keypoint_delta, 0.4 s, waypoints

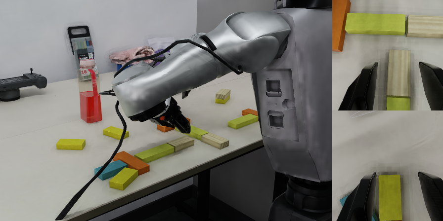R 23 334 1047, -11 82 56, 97 -2 23, 42. L 29 338 835, 51 72 47, 69 -1 -73, 42. Camera 386, 0 34 94, 100 0 0

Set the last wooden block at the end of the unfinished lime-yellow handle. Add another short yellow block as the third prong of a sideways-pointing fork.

R529483525516493521528495499 L496467501449506563407506513
